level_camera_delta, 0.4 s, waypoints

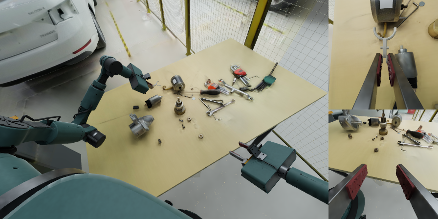R 191 560 189, -52 54 66, 79 0 62, 44. L -166 555 572, 44 85 28, 35 12 -93, 8. Base. Head 29 56. Camera 650, -13 80 58, 99 16 0

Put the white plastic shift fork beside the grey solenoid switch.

R500500500500500500501 L440540518489488499494 B500500500
